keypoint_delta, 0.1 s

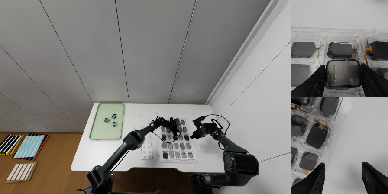R 405 858 369, 6 97 22, 92 -15 38, 48. L 303 933 455, 82 57 6, 8 0 -100, 42. Camera 977, 1 76 65, 100 -1 0

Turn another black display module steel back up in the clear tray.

R500500500496501498504499502 L500500500499500511501500489
